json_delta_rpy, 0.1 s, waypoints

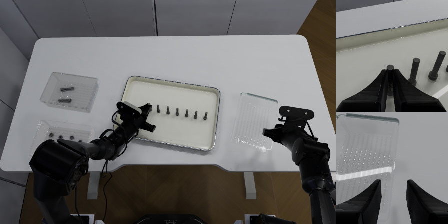R 282 -355 125, 57 -12 -81, -19 -98 1, 29. L 402 81 43, 81 -47 -35, -51 -86 -1, 6. Camera -14 -14 869, 44 2 -90, 1 -100 -2

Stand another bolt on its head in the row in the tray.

{"right": {"position": {"x": -2.8, "y": -1.1, "z": -2.7}, "rotation": {"roll": 0.2, "pitch": 1.1, "yaw": -0.5}, "grip": 0.30}, "left": {"position": {"x": -0.1, "y": -0.3, "z": 4.1}, "rotation": {"roll": -0.6, "pitch": -1.4, "yaw": 0.6}, "grip": 0.00}}
